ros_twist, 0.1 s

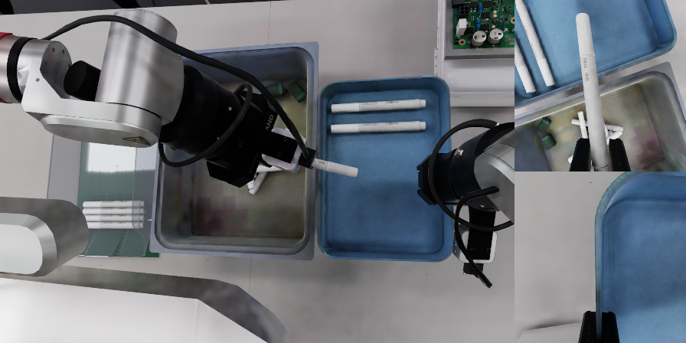R 220 -271 154, -1 23 -97, -4 97 23, 2. L 246 -24 237, -10 -32 -94, -96 30 0, 13. Camera 134 -186 856, 13 26 -96, 7 -96 -26

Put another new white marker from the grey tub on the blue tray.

right_twist: {linear: {x: 0.000, y: 0.000, z: 0.000}, angular: {x: 0.00, y: 0.00, z: 0.00}}
right_gripper: {position: 0.000}
left_twist: {linear: {x: -0.088, y: -0.242, z: -0.123}, angular: {x: -0.18, y: -0.01, z: 0.85}}
left_gripper: {position: 0.000}
